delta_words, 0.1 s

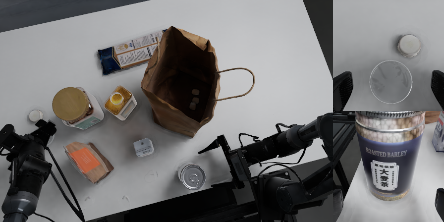R 144 742 -53, -85 42 -31, -35 0 94, 99. L -390 710 41, -46 80 39, 62 -2 78, 87. Camera 791, 2 99 17, 100 -2 0

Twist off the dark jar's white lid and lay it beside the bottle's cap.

R open 1 L up 2 away 1 tipaway 0 open 1
